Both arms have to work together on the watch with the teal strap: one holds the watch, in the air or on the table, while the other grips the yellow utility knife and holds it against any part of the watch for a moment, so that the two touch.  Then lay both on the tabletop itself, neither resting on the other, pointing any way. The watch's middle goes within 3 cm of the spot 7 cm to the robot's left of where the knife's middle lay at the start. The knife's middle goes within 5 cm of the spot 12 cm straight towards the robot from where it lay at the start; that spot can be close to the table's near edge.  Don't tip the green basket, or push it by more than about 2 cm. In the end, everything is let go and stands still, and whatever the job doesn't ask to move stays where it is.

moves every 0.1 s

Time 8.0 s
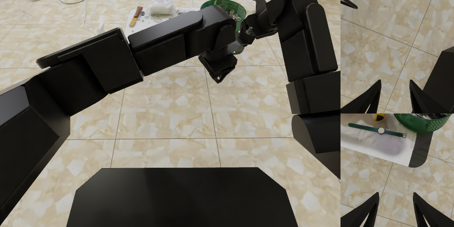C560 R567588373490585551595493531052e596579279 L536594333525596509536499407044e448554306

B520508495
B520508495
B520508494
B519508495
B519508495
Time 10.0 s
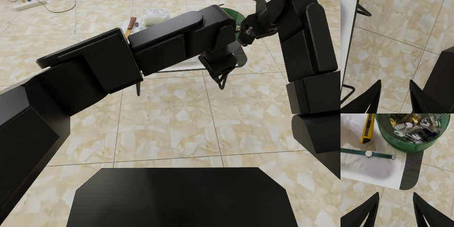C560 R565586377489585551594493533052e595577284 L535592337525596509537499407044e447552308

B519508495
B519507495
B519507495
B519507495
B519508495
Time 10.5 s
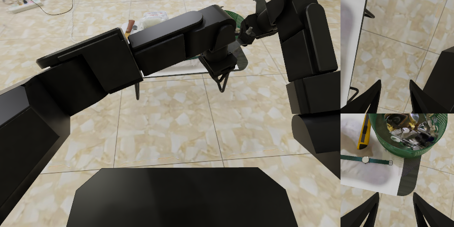C560 R569584375490585551595493531052e598575281 L538591335525596509536499407044e450550308

B519508495
B519508495
B520508495
B520508494
B520508495
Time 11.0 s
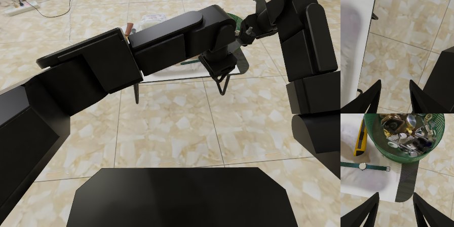C560 R565583377489585551594493533052e596575284 L535590337525596509537499407044e448550308

B519508495
B519507495
B519507495
B519507494
B519507495
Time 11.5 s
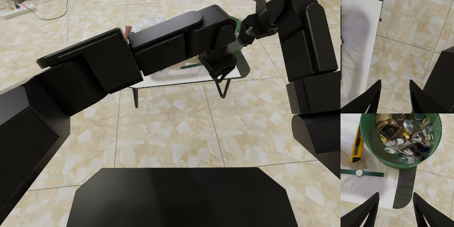C561 R567587374490585551595493530052e595578280 L536593334525596509535499406044e448553308

B519508495
B519508495
B519508495
B519508494
B519508494
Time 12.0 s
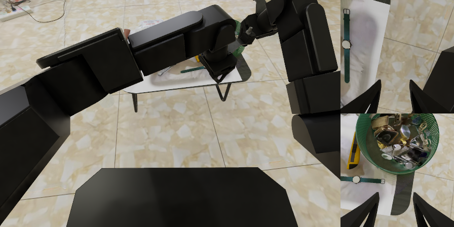C561 R565586377490585551595493531052e594577283 L535593337525596509536499407044e447552310

B519508495
B519508495
B520507495
B520507495
B520507495
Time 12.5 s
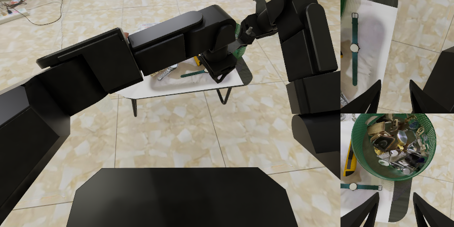C561 R567588375489585551595493531052e596579281 L536594335525596509536499407044e448554308

B519508495
B519508495
B519508494
B519508495
B519508495
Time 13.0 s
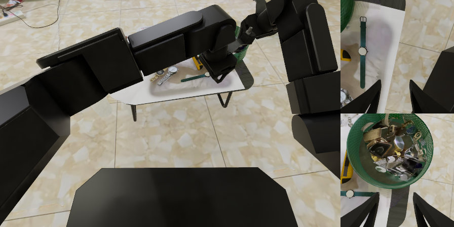C561 R565585373490585551595493531052e594576279 L534591333525596509535499406044e446551306

B519508494
B519508495
B519507495
B519507495
B519507495
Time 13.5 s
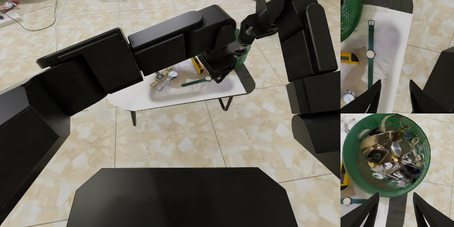C561 R568586373489585551595493531052e597577279 L537592333525596509536499407044e449552306

B519508495
B519508494
B519508494
B519508495
B519508495
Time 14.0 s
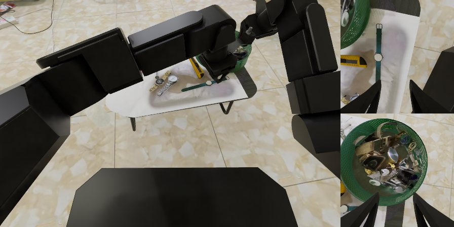C561 R567585374489585551595493531052e596576280 L536591334525596509536499407044e448551307

B519508495
B519508495
B519507495
B519507495
B519507495
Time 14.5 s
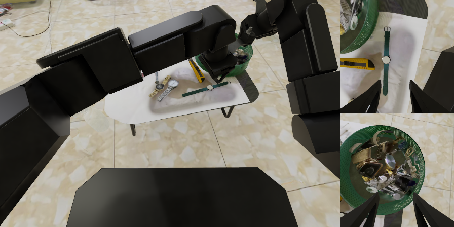C561 R568586375490585551595493531052e597577281 L537592335525596509535499407044e449552308

B519508495
B519508495
B519508494
B520508494
B520508495
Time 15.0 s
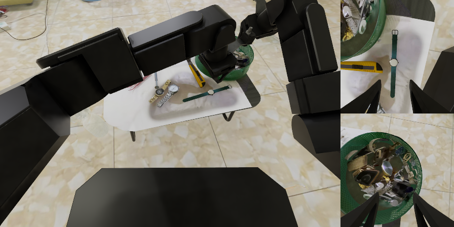C560 R563586377489585551595493532052e593577283 L532592336525596509536499407044e445552309

B520508495
B519508495
B519508495
B519507495
B519507495
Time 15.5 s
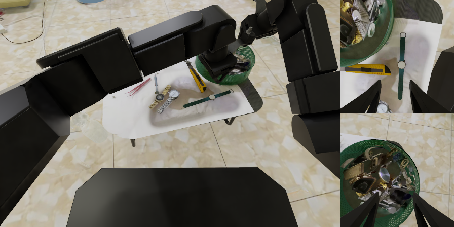C561 R566587371489585551594493532052e596578277 L536594330525596509537499407044e448553303

B519507495
B519508495
B514506496
B510505497
B505503499
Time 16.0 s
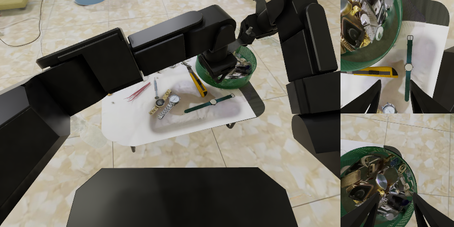C560 R567587371489585551595493532052e597578277 L536594330525596509536499407044e449553303

hold
hold
hold
L503508492500501500494
L506515483500502500494
L508526478e503502499
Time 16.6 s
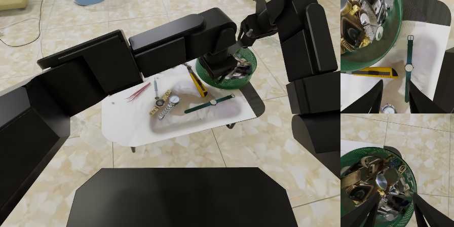C560 R567587371489585551594493532052e597578277 L538596329525596510537500407038e449554303

L508532476499503500500e504501500
L502529481499503503500
L501519489
L501517493
L500520493e502498501
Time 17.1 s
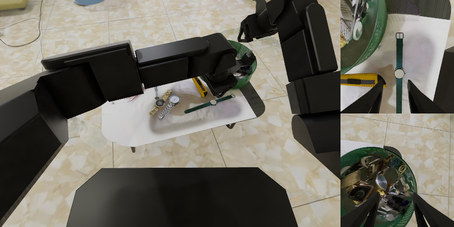C560 R567587371489585551594493532052e597578277 L540605323525596509535500406038e451555302

L500519495e502495502
L496515499
L497508504
L498506503
L498508502e501495502
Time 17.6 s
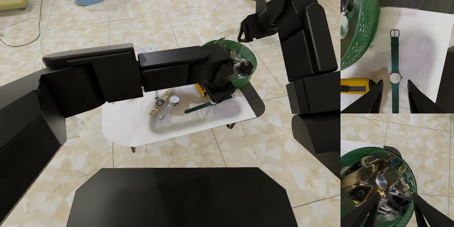C560 R567587371489585551594493532052e597578277 L540610321525596508534499406038e451554303

L498511501e502495502
L497509501
L498505502
L499503502
L499502501
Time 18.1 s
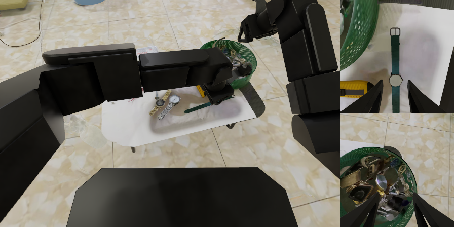C560 R567587371489585551594493532052e597578277 L540613321524597508534499406038e452553303

L499502501
L499502500
L499502500
L499502500
L499502500
L499502500
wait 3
L501503499
L502506497
L502507497
L502507497
L502508497
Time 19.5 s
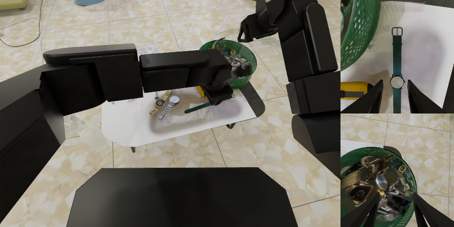C560 R567587371489585551594493532052e597578277 L540614322524597509535500406038e452553303

L502509497
L502510496
L502510496
L501509496
L501509496e502501500
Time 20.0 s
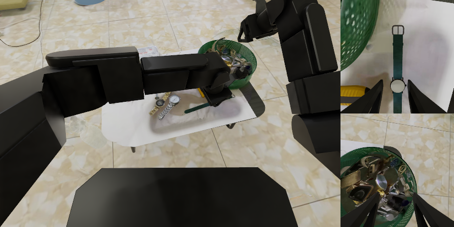C560 R567587371489585551594493532052e597578277 L540617322524597509535500406038e453554303

L502509496
L500500500500500500500
hold
L500500499
hold
L499501497499500500462
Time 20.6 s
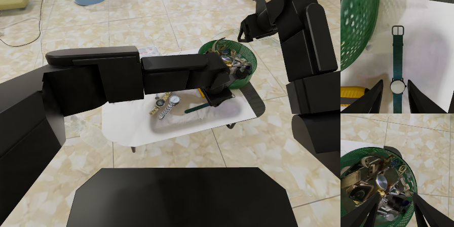C560 R567587371489585551594493532052e597578277 L540617322525597509535500406031e453554303

L500500495499501500462
L500501496499501500476
L499501496499500500479
L499501497499500500479
L500501497500501500479
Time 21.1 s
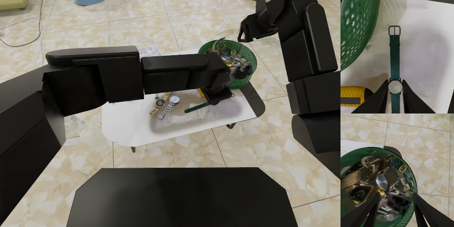C560 R567587371489585551594493532052e597578277 L540617322525597509535500406022e453554303

L500501496
L499501496
L499501496
L499501497
L499501497
L499501497
L499501497
L499501497
L499501497
L499501498
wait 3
L499489499
L499478498
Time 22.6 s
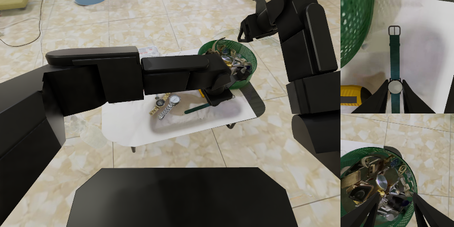C560 R567587371489585551594493532052e597578277 L540616320524597508534499406022e452553303

R495501496 L491468501500503499490
R490502491e507499496 L479464507501505498490
R488503490e509498495 L475471512502504498490
R486503485 L470482511501506498490
R486504482 L468488509500509498490e468481500
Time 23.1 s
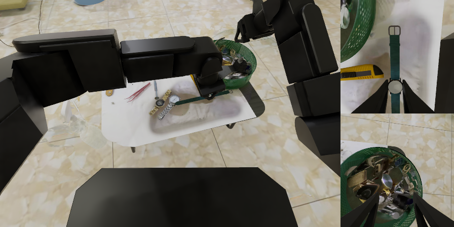C560 R564586369489585551595494531052e598577277 L533606320526597505523499403022e444547304

R482508480 L465490512501507499490e467481499
R477510478e504506491 L461492517502507500490
R473509475e505504492 L463495512501509499490
R474507475500497499500 L464496513501507499490
R479509473 L464495518501506499490
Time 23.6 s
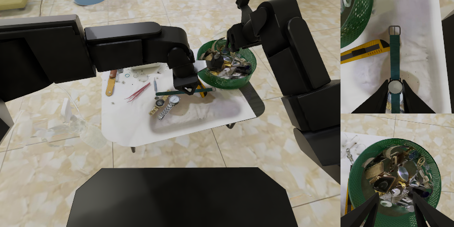C560 R554588359490585551595494530052e598580274 L516603323530595500502499400022e429539302

R475509471 L465496520501507499490
R470509470e502505493 L467497521501504500490
R464509470e501503496 L469498522501503501490
R466507468501496499500 L472498521501504500490
R477506472 L474498521502503500490e490496496
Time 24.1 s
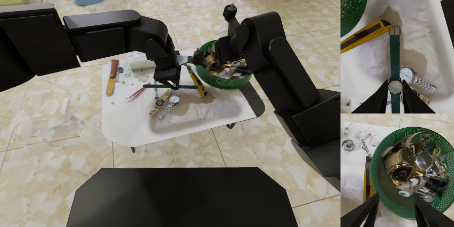C560 R544590348491585552595492529052e598583272 L504602328531595494487498401022e422535301

R471512469e502500499 L473498522502502501490
R467514468e502495504 L475498521501502499490
R471511471500496498500 L478498520501502499490
R482513481 L479496520501500500490
R484520485e498503498 L483495519502499500490
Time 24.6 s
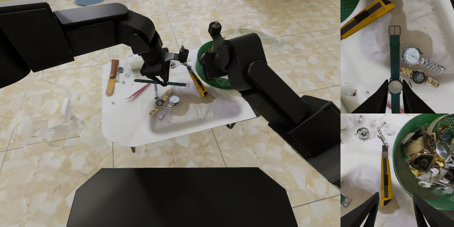C560 R534595339491585553595492529052e597583272 L496603332531594491479498402022e420534300

R483527482e499503497 L486495516502500500490
R486524483497497499500 L488496512
R496519491 L491495512
R498519495 L493495509
R499521494e504498499 L494495508
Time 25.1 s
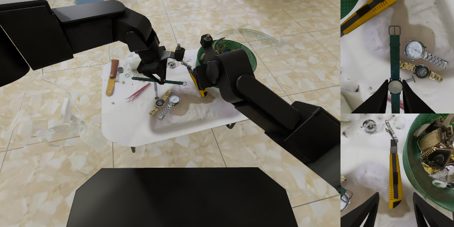C560 R529603336489584553595493530052e596584272 L494603334531595491477498403022e420533300

R499521494e505495502 L494495508
R502516496 L494495508
R505507502 L494495508
R504506503 L495496507
R504509502e505493504 L498498504
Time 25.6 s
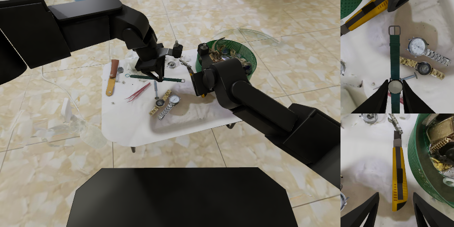C560 R528608334489585552595493531052e597583272 L492602336531595492479499402022e419533300

R504510500e506492505
R505506501
R504502501
R503502500
R503502500
R502502500
R502502500
R503502500
R503502500
R503501500
R503502500
R503502500
R503502500
R503502500
R503501500
R503501500
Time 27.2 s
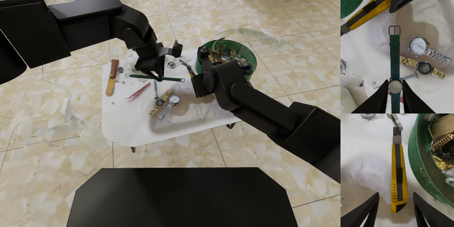C560 R528610334489585551595493531052e598581273 L492602337531595493479499402022e419533300

hold
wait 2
R502504503
R503507506
R503506504
R503506502
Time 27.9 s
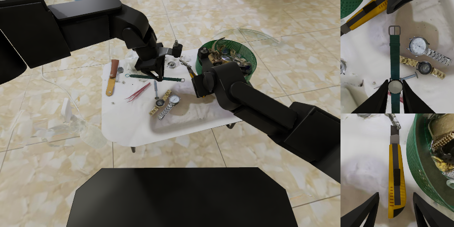C560 R529612336490585551595493531052e599581273 L492602337531595493479499402022e419533300

R501506501e503496502
R501509500e503496502
R502506500
R501504500
R500505500
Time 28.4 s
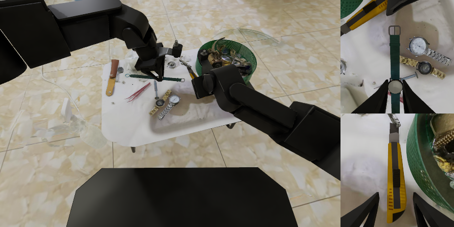C560 R529614336490585551595493531052e599580273 L492602337531595493479499402022e419533300

R500506499
R500507498
R499506497
R499505496e501498501
R498504496e501498501
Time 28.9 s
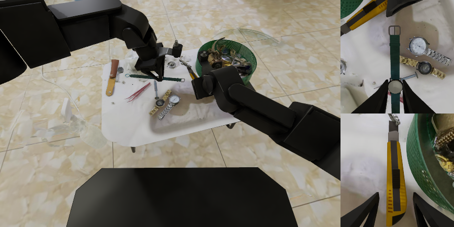C560 R529616336490585551595493531052e599580274 L492602337531595493479499402022e419533300

R500502498
hold
R500500500500500500460
R500500500500500500460
R500500500500500500462
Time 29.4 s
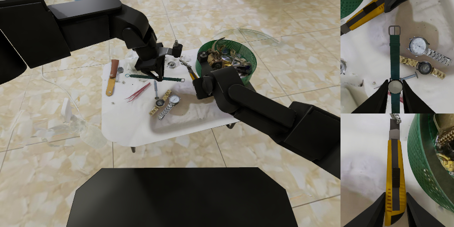C560 R529616336490585551595493531030e599580274 L492602337531595493479499402022e419533300

R500500500500500500471
R500500500500500500471
R500500500500500500471
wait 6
R502499494
R503498489
R503493483500498500490
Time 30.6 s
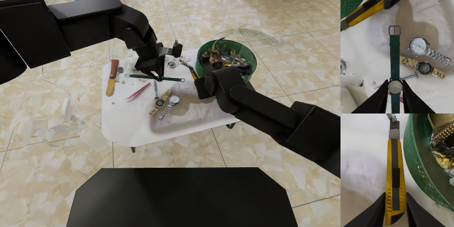C560 R531615335491586551595492530030e601579274 L492602337531595493479499402022e419533300

R500487479501496501490 L501500500
R497476479501493502490 L502501500
R497468481500491501490e517481505 L503501501
R497467487501492501490e515478509 L504500501
R497460494503489501490 L508500501
